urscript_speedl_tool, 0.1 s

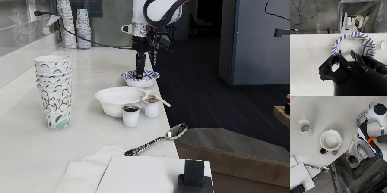R -22 305 1115, -8 100 4, 2 4 -100, 44. Camera 324, 0 32 95, 100 0 0

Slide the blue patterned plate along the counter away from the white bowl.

speedl(in_tool([-0.021, -0.120, 0.005, 0.00, 0.00, 0.00]), a=5)
rq_move(128)
